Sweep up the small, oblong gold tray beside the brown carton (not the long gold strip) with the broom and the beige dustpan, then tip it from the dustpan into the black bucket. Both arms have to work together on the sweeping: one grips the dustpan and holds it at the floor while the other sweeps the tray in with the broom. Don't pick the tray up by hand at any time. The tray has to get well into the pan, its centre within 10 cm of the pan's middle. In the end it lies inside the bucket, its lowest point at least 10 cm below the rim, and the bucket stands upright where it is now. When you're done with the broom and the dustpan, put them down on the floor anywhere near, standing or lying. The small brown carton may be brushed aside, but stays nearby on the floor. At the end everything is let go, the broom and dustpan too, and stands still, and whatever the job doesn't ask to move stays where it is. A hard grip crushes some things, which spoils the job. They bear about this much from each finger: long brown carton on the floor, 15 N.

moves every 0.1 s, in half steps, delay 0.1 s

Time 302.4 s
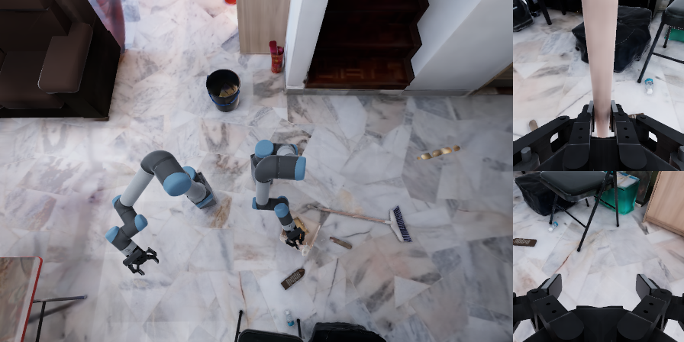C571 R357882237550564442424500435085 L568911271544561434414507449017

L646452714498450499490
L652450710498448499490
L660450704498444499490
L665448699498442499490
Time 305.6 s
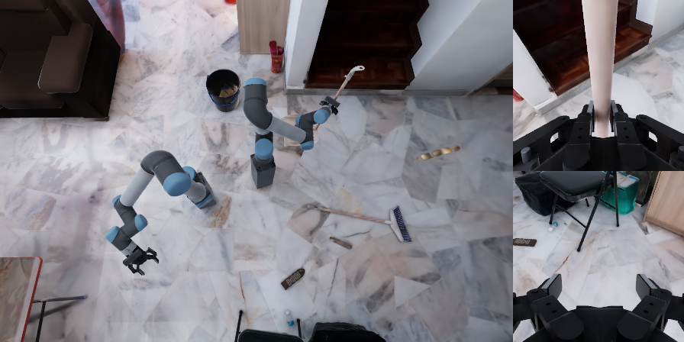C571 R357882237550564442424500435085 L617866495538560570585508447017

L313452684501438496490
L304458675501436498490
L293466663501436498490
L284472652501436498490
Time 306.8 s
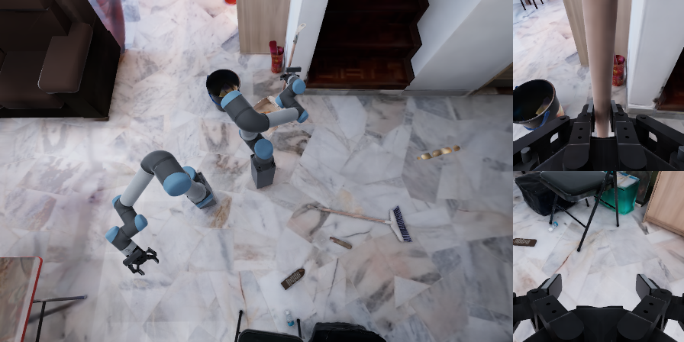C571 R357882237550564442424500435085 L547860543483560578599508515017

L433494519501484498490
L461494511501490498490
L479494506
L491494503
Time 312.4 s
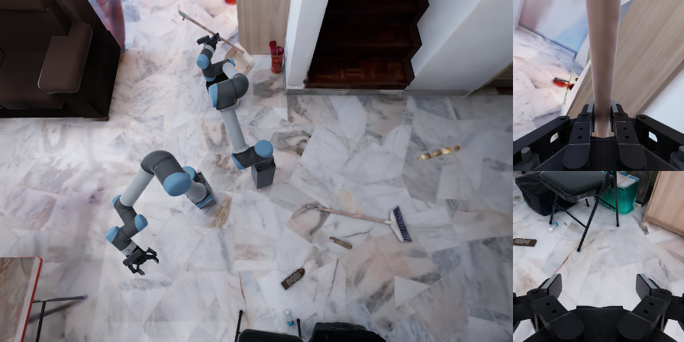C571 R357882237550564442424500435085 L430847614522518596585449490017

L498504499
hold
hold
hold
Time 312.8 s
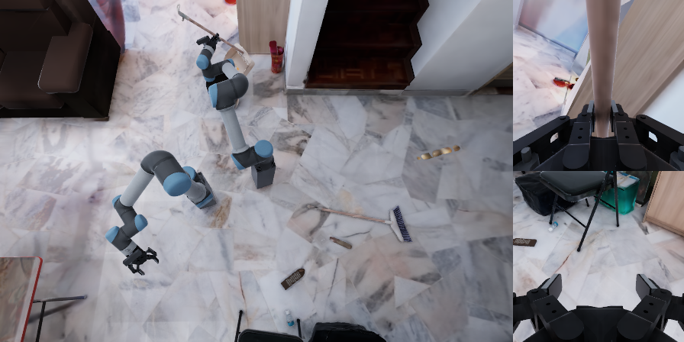C571 R357882237550564442424500435085 L430848614522518596585449490017

hold
L512498495
L522496490499500504490
L548492475496498507490
L572486464493496510490
L609480447488492517490
L639476431487490521490
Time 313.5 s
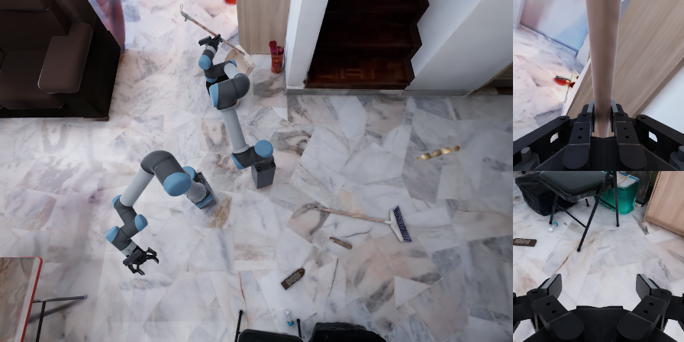C571 R357882237550564442424500435085 L436848611521521596587451492017

L671478416483488528490
L695482402480486531490
L712492395476486534490
L720502389474484536490
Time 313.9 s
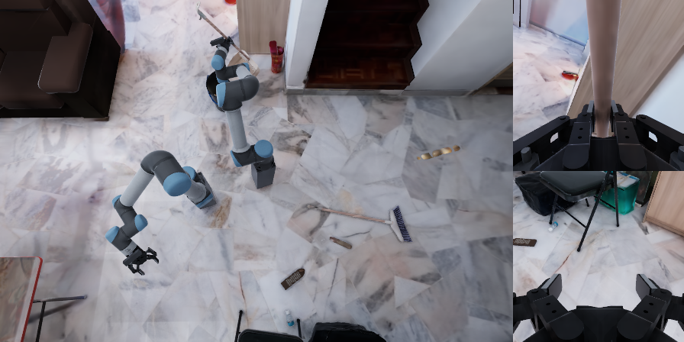C571 R357882237550564442424500435085 L457845602513530594592460500017

L724518389474484536490
L725530387471484537490
L718548389471482537490
L711564391471482537490
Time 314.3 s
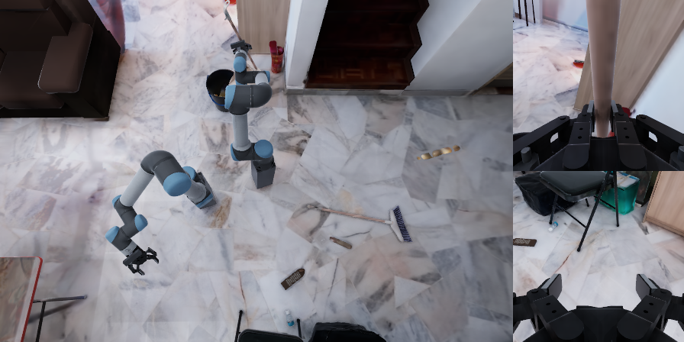C571 R357882237550564442424500435085 L484848590501542591596475510017

L692586391473484533490
L676604390476484530490
L644632397480486523490
L620652406483488520490
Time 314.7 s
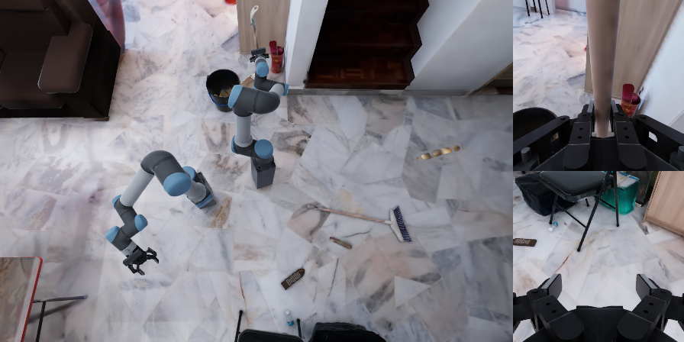C571 R357882237550564442424500435085 L507859578489551585597489519017

L587676418489490513490
L562692430493492510490
L537710449496494507490
L522720463
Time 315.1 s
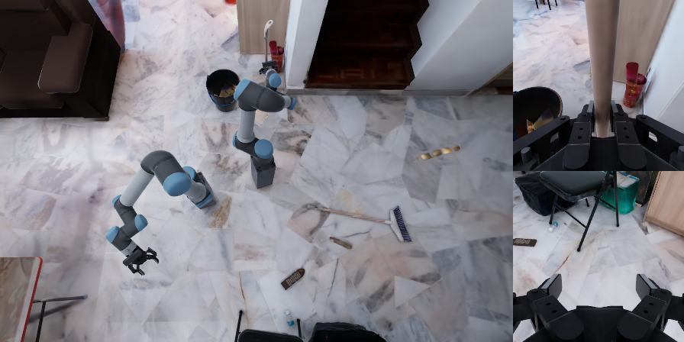C571 R357882237550564442424500435085 L518880569483554582597495524017

L510726476
L503728484
L500718487
L499706491
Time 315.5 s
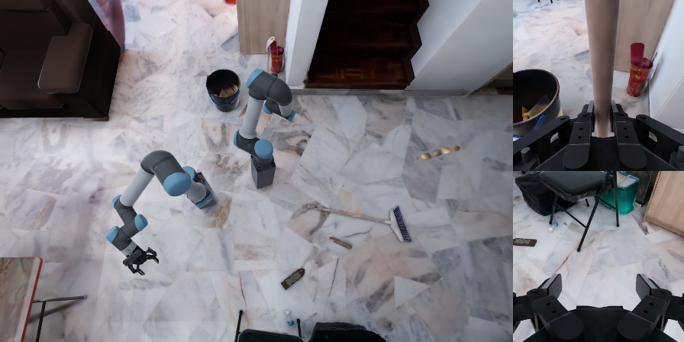C571 R357882237550564442424500435085 L519904567481555582597496525017

L499680491
L498658493
L499622496
L499594496
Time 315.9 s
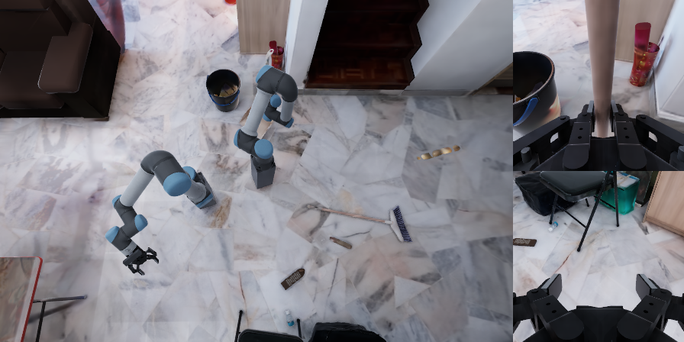C571 R357882237550564442424500435085 L519928566481555582597496525017

L499566497
L501544498
L501526498500500500540
L501514498500500500540
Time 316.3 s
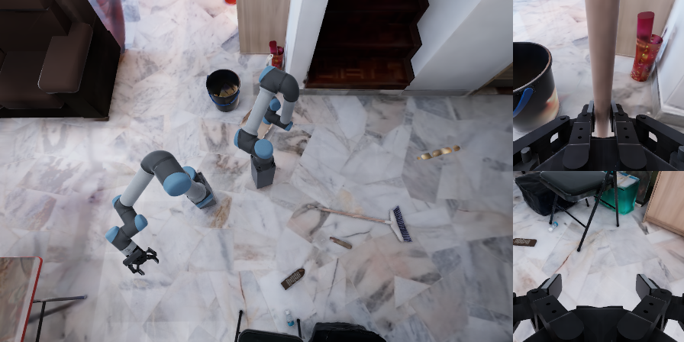C571 R357882237550564442424500435085 L519935566481554582597496525017

L500500500500500500540
L500500500500500500540
L500498500500500500535
L500498500500500500521
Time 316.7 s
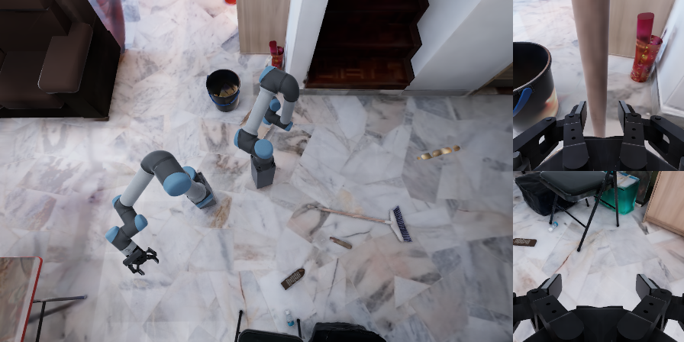C571 R357882237550564442424500435085 L519936566481554582597496525052

L500498500500500500508
hold
hold
hold
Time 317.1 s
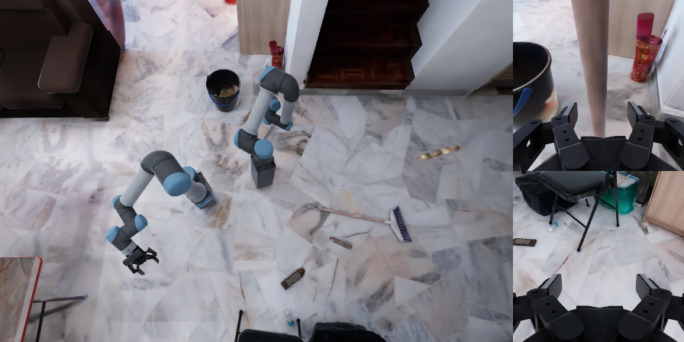C571 R357882237550564442424500435085 L519935566481554582597496525060

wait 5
L501496490500500500525
L504490482500500500525
L510474457500500500525
L514458437500500500525
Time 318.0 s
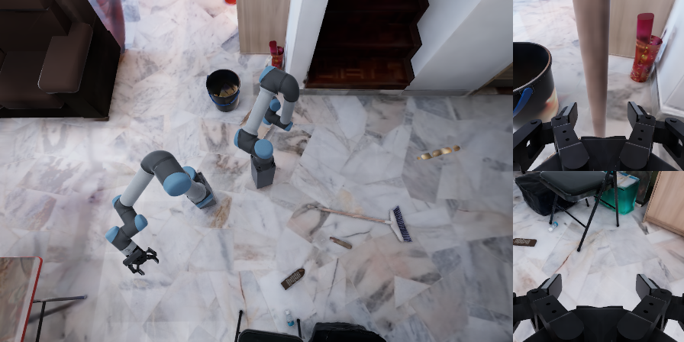C571 R357882237550564442424500435085 L519935565481554582597496525071

L508438416496498499514
L498422401492496498500
L465408399483490495500
L435398402475484492500
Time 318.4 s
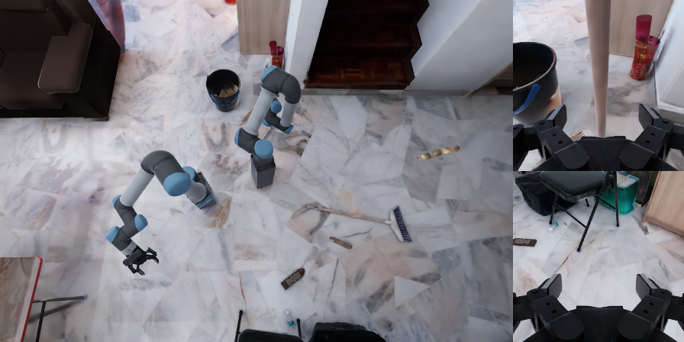C571 R357882237550564442424500435085 L520927555481556581596496526085

L396392425466478489500
L368388446459472485500
L347392485457470484500
L337394517455470484500
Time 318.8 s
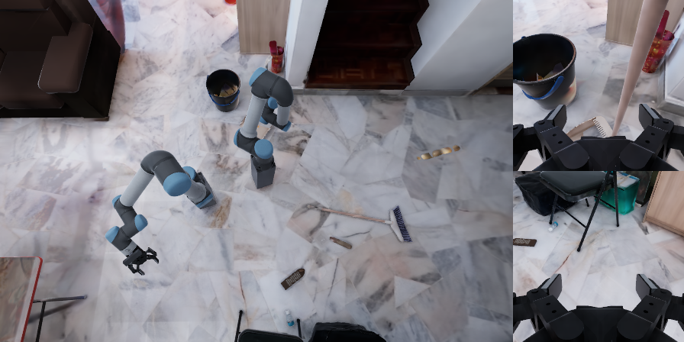C571 R357882237550564442424500435085 L507914547477568569593496536085

L332396552457470484500
L330396578459472485500
L341404590462474486500
L351410593464476487500
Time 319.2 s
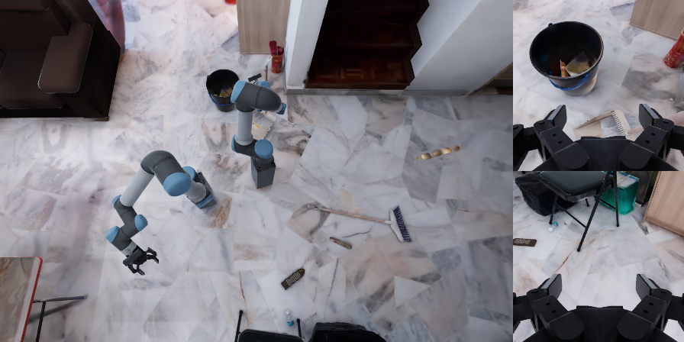C571 R357882237550564442424500435085 L490904552474580555589497546085

L379426577472482489500
L405442562478486491500
L437462541485492493500
L462480526490494497500
